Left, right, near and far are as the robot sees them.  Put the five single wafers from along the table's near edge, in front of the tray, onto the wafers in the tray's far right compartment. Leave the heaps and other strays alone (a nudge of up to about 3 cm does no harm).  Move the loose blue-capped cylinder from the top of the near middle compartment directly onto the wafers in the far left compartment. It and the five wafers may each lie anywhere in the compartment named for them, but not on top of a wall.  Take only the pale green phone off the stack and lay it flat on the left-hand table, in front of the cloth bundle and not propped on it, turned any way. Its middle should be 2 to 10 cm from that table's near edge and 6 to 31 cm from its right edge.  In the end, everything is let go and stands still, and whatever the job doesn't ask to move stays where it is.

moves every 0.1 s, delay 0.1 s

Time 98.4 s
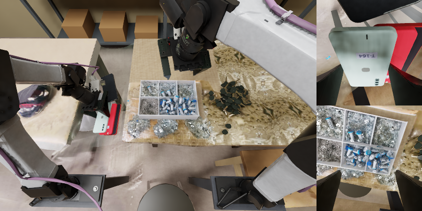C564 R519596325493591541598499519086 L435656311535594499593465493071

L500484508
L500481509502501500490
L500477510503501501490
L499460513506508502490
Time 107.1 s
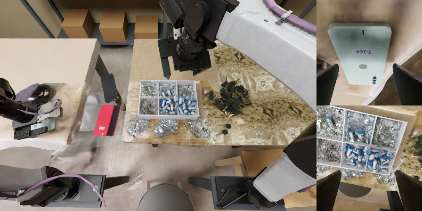C564 R519596325493591541598499519086 L377638292502600503530503405087

L495444512506500492500
L498442514507500487500
L499448516508501485500
L501457518509501485500
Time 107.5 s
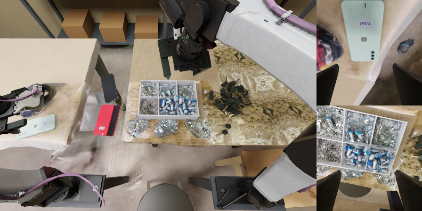C564 R519596325493591541598499519086 L375619292510599505531501405087

L502474515506502487500
L503486512504502489500
L503496509502501492500
L502501507501501495500
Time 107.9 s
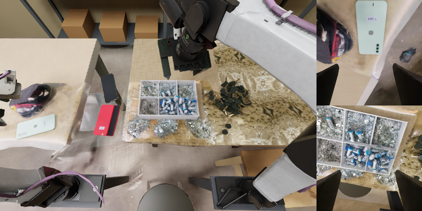C564 R519596325493591541598499519086 L375608295520597511531504405087

L502504506500500496500
L502505504500500496500
L502505504500500496500
L502505504499500496500
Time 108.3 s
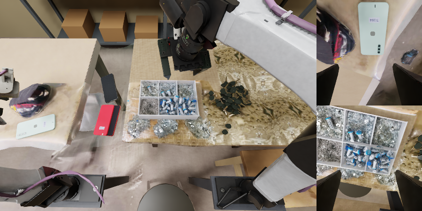C564 R519596325493591541598499519086 L375607295521597512531505405087

L502505504499500497500
L501505503499500497500
L501505503499500497500
L501505503499500497500
L501505503499500497500
L501505503499500497500
L502504503499500497500
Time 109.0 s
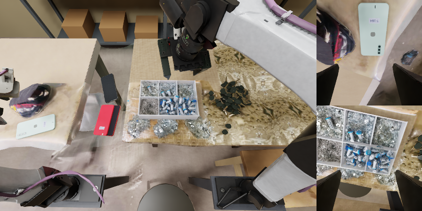C564 R519597325493591541598499519086 L375608295522597512531505405087

L501502502
L501500502
hold
hold
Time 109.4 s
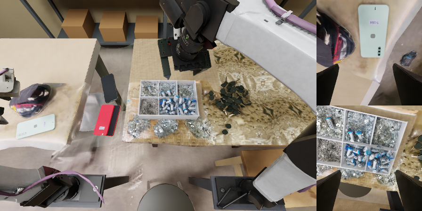C564 R519597325493591541598499519086 L375609296523597511531503405087

hold
hold
L513506503501502499473
L524511506501505498473
L536517505500507497485
